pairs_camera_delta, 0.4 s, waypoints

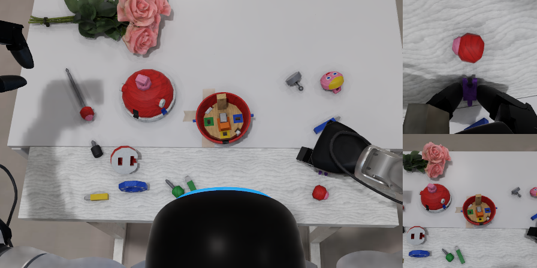R 231 55 857, 8 22 97, -97 -21 13, 14, tips -8 67 125, -12 89 122, -48 36 55. L -243 -84 622, 65 29 70, 35 -94 7, 13, tips 16 75 122, 16 94 127, 51 47 52. Camera 845, -6 -35 -93

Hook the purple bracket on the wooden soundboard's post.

R: position x=-10 y=-9 z=-13 rotation rx=-0.1 ry=-0.2 rz=-0.4 grip=-14 thumb thumb_x=+0 thumb_y=-1 thumb_z=+0 | L: position x=+0 y=+0 z=+0 rotation rx=-0.4 ry=+0.1 rz=-0.2 grip=+1 thumb thumb_x=+0 thumb_y=+1 thumb_z=+0 index index_x=+0 index_y=-2 index_z=-1
